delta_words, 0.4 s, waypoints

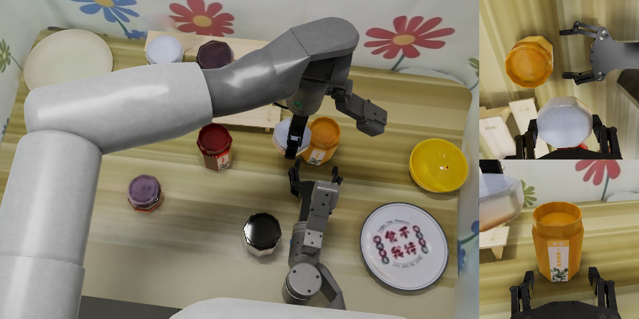R 162 839 281, 21 25 95, 98 -1 -21, 72. L 102 730 311, 0 100 0, -21 0 -98, 71. Camera 892, 0 94 34, 100 0 0

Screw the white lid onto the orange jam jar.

R right 10 down 8 away 59 tipaway 0 open 1 L right 0 close 13
